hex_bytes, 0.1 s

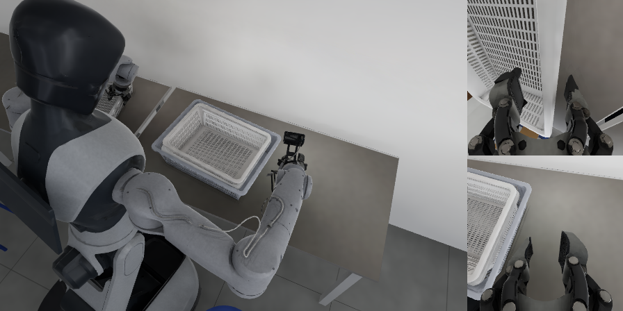R 215 967 660, 16 59 79, 98 0 -20, 39. L -572 1146 1133, -41 91 11, 88 42 -23, 57. Camera 1215, 0 82 57, 100 0 0

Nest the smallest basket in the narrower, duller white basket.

800800800800800800AF18027FE7F4800803807E0F
